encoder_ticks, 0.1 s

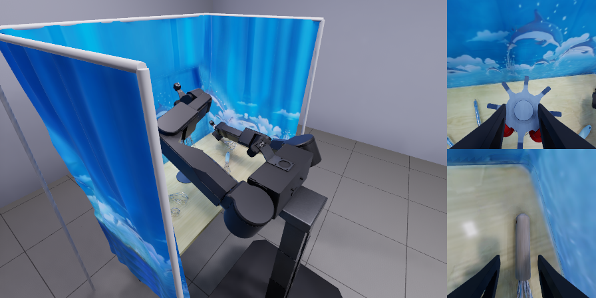R joints -59 26 36 -38 -20 -12 62, 784 -448 55, 44 -44 -78, -22 -90 39, 43. L joints 111 -1 -90 76 92 74 -59, 697 -46 418, 76 -1 -65, -1 -100 0, 37. Torso joints 120. Base. Camera -108 569 871, 53 -63 -56, -76 -64 0
1374,2341,2456,1613,1820,1911,2754,43,3315,2034,1022,2915,3100,2894,1374,37,120,0,0,2048

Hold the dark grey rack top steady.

1376,2341,2456,1613,1820,1911,2745,43,3315,2037,1022,2911,3100,2900,1374,38,120,0,0,2048
